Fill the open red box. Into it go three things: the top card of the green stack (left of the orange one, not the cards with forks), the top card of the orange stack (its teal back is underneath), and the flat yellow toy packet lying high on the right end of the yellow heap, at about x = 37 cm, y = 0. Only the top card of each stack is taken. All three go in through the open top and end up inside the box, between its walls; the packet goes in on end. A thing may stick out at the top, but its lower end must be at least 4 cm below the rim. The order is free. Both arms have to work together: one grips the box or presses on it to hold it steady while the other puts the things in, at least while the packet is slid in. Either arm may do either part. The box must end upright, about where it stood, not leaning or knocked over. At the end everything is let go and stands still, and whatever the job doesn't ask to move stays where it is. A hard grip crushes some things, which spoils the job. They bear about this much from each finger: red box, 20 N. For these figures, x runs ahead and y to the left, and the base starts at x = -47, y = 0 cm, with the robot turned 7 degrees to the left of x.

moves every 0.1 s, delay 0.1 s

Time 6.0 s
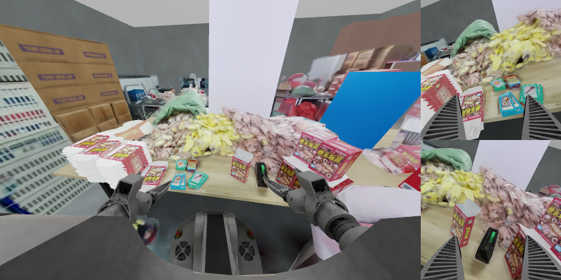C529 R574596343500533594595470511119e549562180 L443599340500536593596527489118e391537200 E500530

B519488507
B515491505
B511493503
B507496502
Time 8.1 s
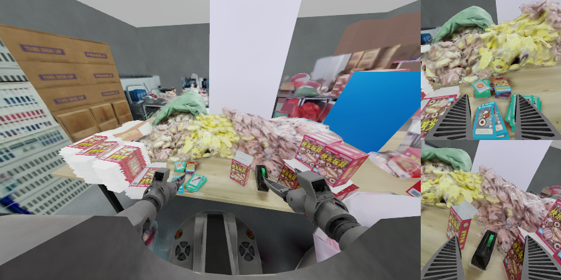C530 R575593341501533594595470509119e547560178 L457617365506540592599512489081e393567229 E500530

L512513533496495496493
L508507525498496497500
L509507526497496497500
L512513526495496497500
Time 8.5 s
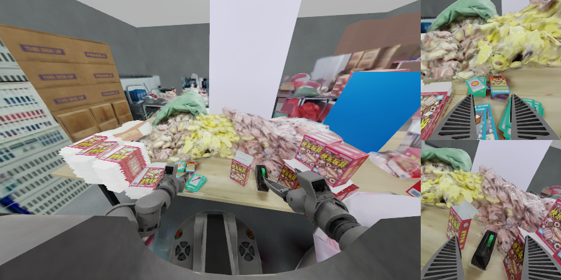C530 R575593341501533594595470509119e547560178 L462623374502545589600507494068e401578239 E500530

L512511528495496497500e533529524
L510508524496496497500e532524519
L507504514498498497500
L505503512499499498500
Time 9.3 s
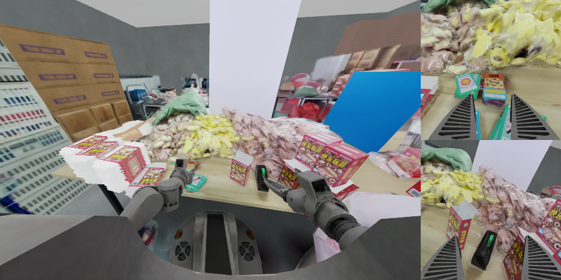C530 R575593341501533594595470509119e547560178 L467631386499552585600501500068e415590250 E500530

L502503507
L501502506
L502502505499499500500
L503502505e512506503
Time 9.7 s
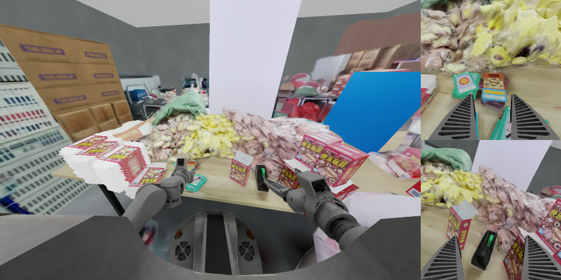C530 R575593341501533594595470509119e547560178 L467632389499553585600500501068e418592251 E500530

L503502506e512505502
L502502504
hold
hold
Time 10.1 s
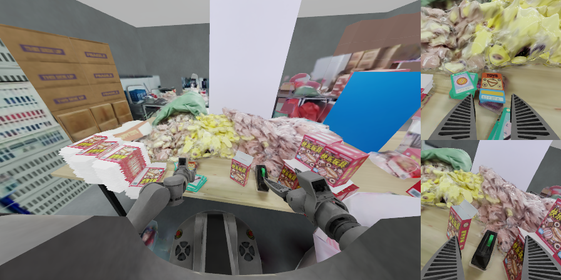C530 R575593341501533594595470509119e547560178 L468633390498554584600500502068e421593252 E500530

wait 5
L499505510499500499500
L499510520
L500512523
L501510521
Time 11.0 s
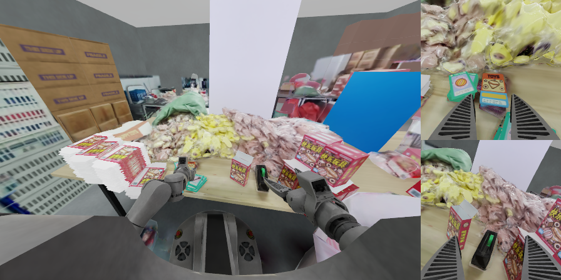C530 R575593341501533594595470509119e547560178 L468636395498555583600500502068e422593256 E500530

L500505514
L501500507501500499495
L502499502501500499495
L501499501500500500495
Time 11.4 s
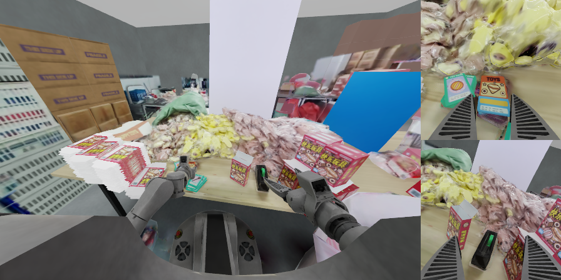C530 R575593341501533594595470509119e547560178 L468638399499555584600499502065e422593259 E500530

L501500500500500500495
L501500499500500500495
L501501499500500500495
L501500500500500500495
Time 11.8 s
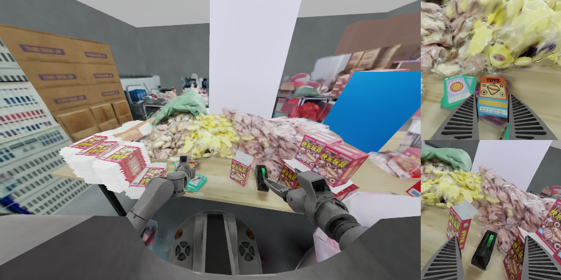C530 R575593341501533594595470509119e547560178 L468638400499555584600499502057e422593260 E500530

L500500500500500500495
L500500500500500500495
L500500500500500500495
L500500500500500500495
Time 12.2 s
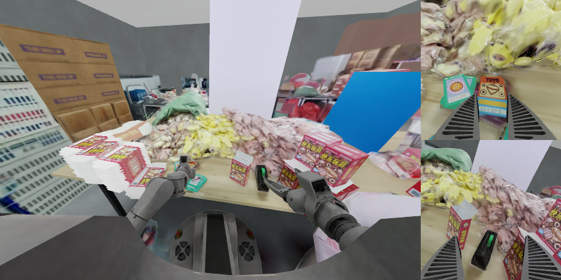C530 R575593341501533594595470509119e547560178 L468638400499554584600499502054e422593260 E500530

L500499500500500500508
L500498500
L500485500
L500473500
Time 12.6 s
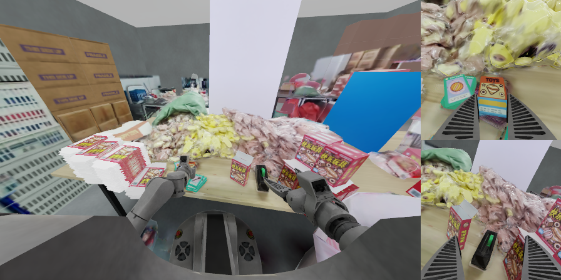C530 R575593341501533594595470509119e547560178 L468637399499555584600500502054e422593260 E500530

L501479501
L502492500
hold
hold
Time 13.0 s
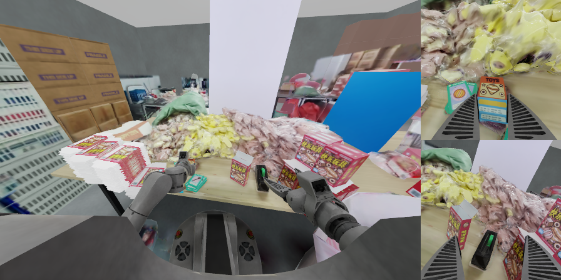C530 R575593341501533594595470509119e547560178 L468631400499554584600500502054e423593261 E500530

hold
hold
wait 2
L502495500501505504500
L505490500503510507500
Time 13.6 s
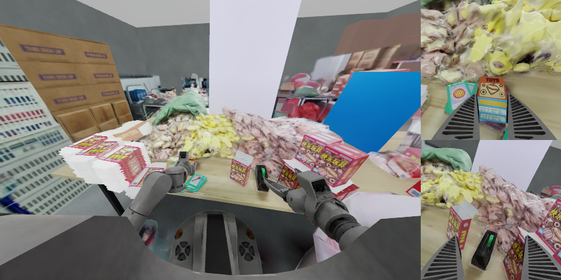C530 R575593341501533594595470509119e547560178 L468631399499554584600500501054e422592261 E500530

L509485499503513511500
L510483498503514514500
L514482497503515515500
L514483497504515515500
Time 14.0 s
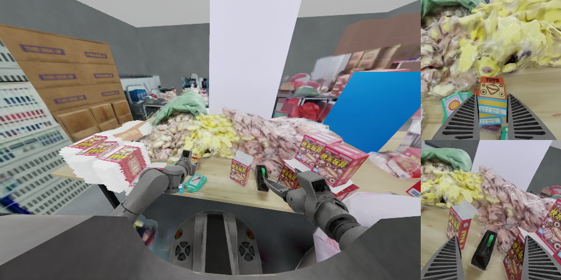C530 R575593341501533594595470509119e547560178 L473626398507552585597515483054e414587264 E500530

L514483497504515515500
L514483496503515515500
L514483497504515515500
L514482497504514514500
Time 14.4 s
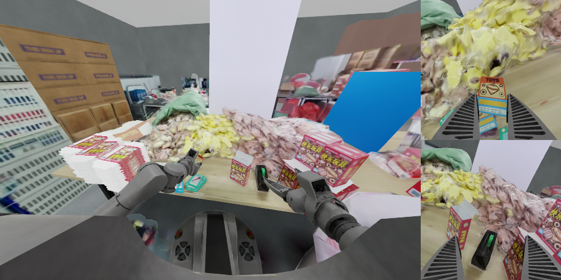C530 R575593341501533594595470509119e547560178 L480620395516551585587534464054e406579271 E500530

L513483497504514514500
L514482497505515515500
L513482497506515515500
L512481498506514514500
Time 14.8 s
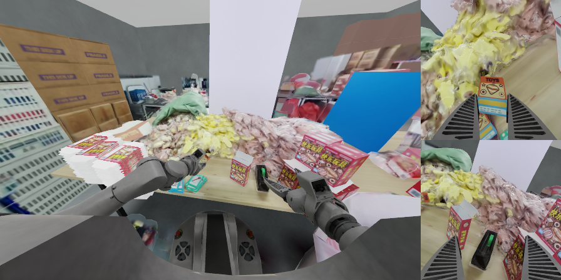C530 R575593341501533594595470509119e547560178 L488615392524550583569551449054e400569279 E500530

L512482498506514514500
L512481499506514514500e489462523
L511481499506514514500e490461522
L510477502507514513500
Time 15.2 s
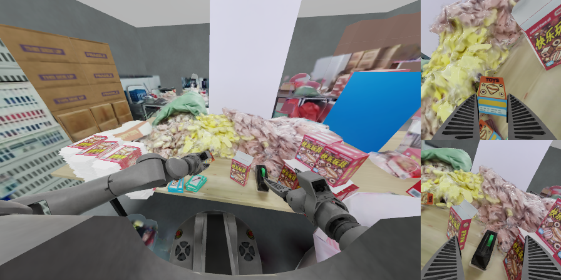C530 R575593341501533594595470509119e547560178 L494611389532551580546565440054e396557287 E500530

L513478501507515513500
L514479500507515512500
L514478501507515512500
L514479500507515512500
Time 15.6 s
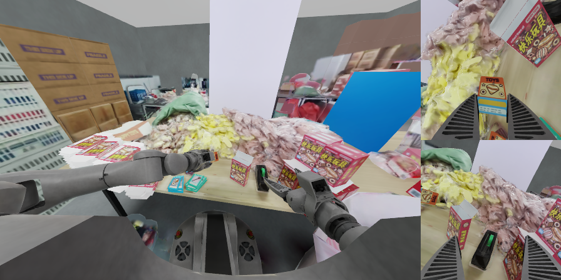C530 R575593341501533594595470509119e547560178 L500606387539552576520576438054e394544294 E500530

L514479500507515512500
L514480500507515512500
L515481499507516512500
L515482499506516512500
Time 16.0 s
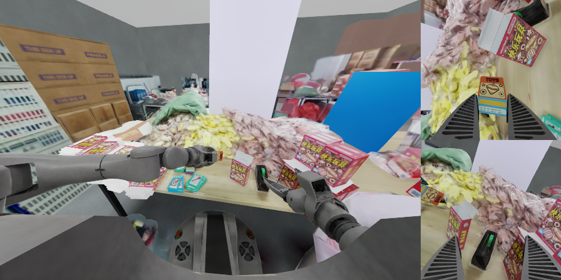C530 R575593341501533594595470509119e547560178 L506601385546554571493582442054e394535297 E500530

L513484500506516512500
L513485500506516512500
L513487499506516512500
L514487498506516512500
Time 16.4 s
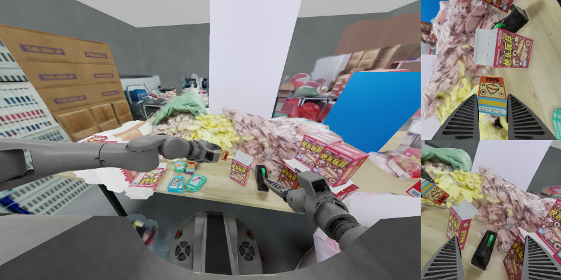C530 R575593341501533594595470509119e547560178 L512596384552557563467582453054e394527299 E500530

L514488498506516512500
L515488498506516511500
L514490498505517512500
L514491498505517512500
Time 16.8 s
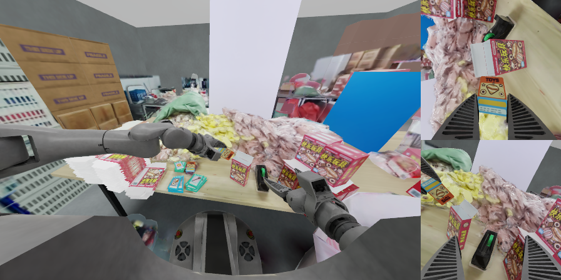C530 R575593341501533594595470509119e547560178 L518592383556562556446578468054e395521302 E500530

L514490499505517512500e509490510
L514491498505517512500e511491512
L515494498505517512500
L515493499505517512500
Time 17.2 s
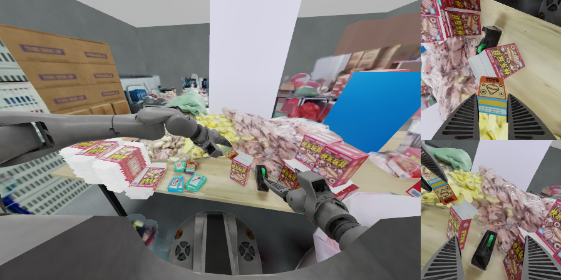C530 R575593341501533594595470509119e547560178 L524588382557568546429569488054e399516306 E500530

L514492500505516512500
L514492500504517513500
L515493500504517513500
L515493500504517512500
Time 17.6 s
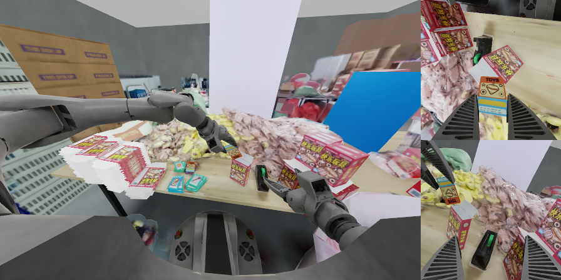C530 R575593341501533594595470509119e547560178 L530585382555575537418556509054e407509313 E500530

L515495500504517512500
L514495501504517513500
L515496501503517513500
L515496502503517513500e543485515
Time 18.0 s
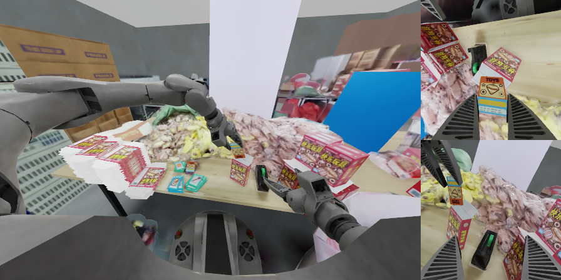C530 R575593341501533594595470509119e547560178 L536583382550582529414542531054e419502319 E500530

L515497502503517513500e547486513
L515499502503516513500
L510499501503510508500
L508499502502509507500
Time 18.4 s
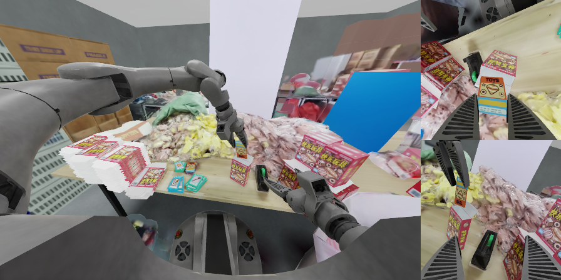C530 R575593341501533594595470509119e547560178 L542582382542588522418527550054e437496324 E500530

L506502504502509508500
L507501503502509508500
L505501501502507506500
L503502501501506505500
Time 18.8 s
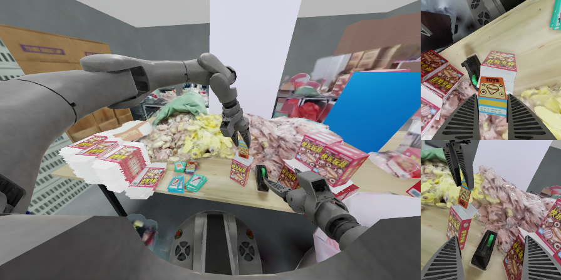C530 R575593341501533594595470509119e547560178 L545582383536591519422519559054e449493324 E500530

L502504502501506505500
L502505502502506505500
L502504502502505505500
L501503501501504504500e520490494
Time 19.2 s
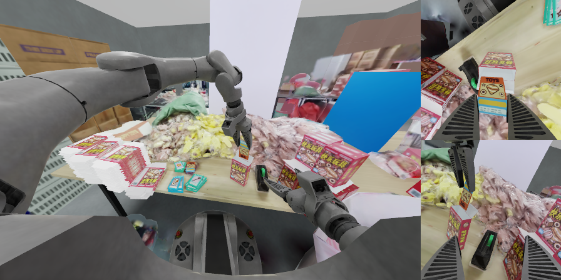C530 R575593341501533594595470509119e547560178 L547584384532593518426513566054e457491324 E500530

L500501501500502502500e513490495
L498497504
L497499503
L496501502
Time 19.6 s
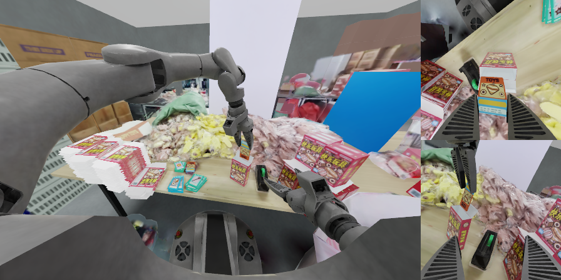C530 R575593341501533594595470509119e547560178 L548584383531593517427512568054e461489322 E500530

L496501502
L497500502
L498500501
hold
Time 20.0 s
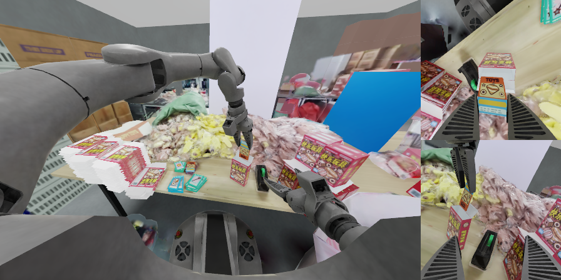C530 R575593341501533594595470509119e547560178 L548584384531593518427511568054e461489322 E500530

hold
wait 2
L500514500
L500528500501500501500
L500538498
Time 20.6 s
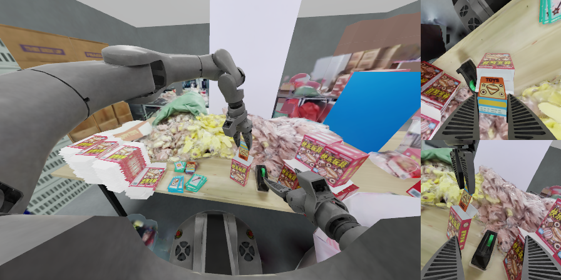C530 R575593341501533594595470509119e547560178 L547587384530594518427510568054e460491323 E500530

L500539496
L499530497
L499524497e498507502
L500523498e499507502
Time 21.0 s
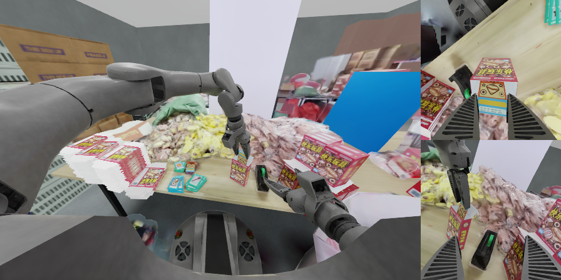C530 R575593341501533594595470509119e547560178 L546600383529594519427509568054e458497325 E500530

L502518501
L503517500
L503516500
L503516500
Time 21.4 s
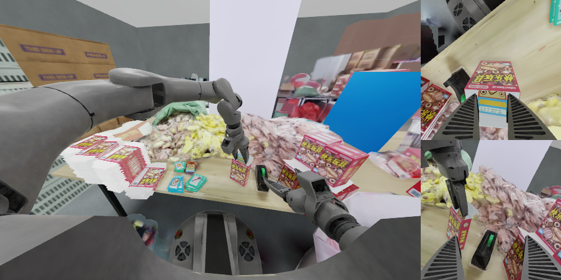C530 R575593341501533594595470509119e547560178 L546607383529594519427509568054e458500326 E500530

L503510500499500499514
L503504499499500499506
L502501499
L501501499
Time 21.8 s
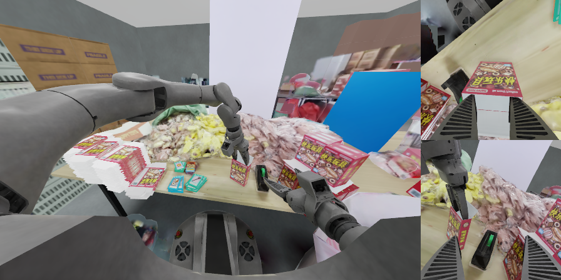C530 R575593341501533594595470509119e547560178 L547610383530594519427510568062e459501326 E500530

hold
hold
hold
L500492499
L498483499
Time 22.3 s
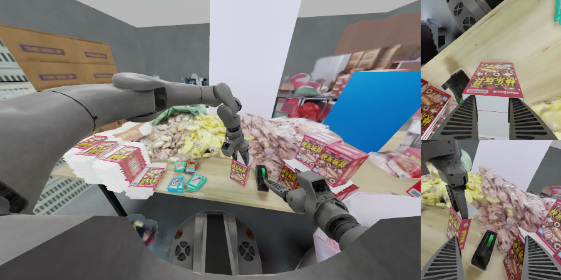C530 R575593341501533594595470509119e547560178 L547610383530594518427510568060e459501326 E500530

L495475497
L492472496
L490472495
L488474495
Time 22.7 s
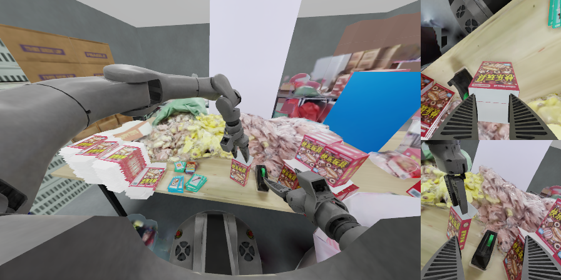C530 R575593341501533594595470509119e547560178 L545602381530594518427510568060e456497325 E500530

L492484497
L497493500
L500498499
L500498499
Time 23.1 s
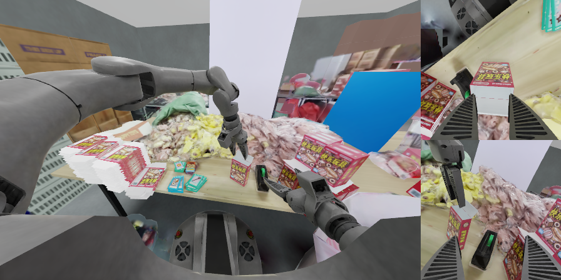C530 R575593341501533594595470509119e547560178 L542597381530594518427510568060e452494325 E500530

hold
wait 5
L499498500500495496500
L497497500499491492500
L494498502498487488500
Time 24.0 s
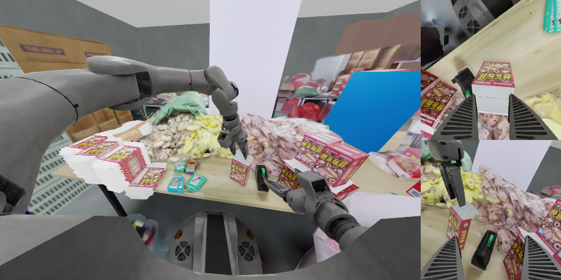C530 R575593341501533594595470509119e547560178 L542596380532593519425513565060e448494325 E500530

L492501502498485486500
L490503503498483486500
L488504503498483486500
L488505504498484485506
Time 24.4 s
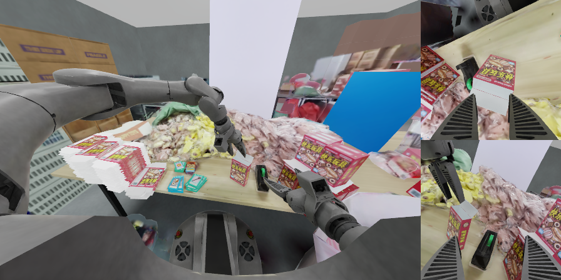C530 R575593341501533594595470509119e547560178 L540595380545586525418529549060e430500323 E500530

L487507504498484485506
L486507505498484486500
L486507505498484486500
L485508506498484486500e467531481
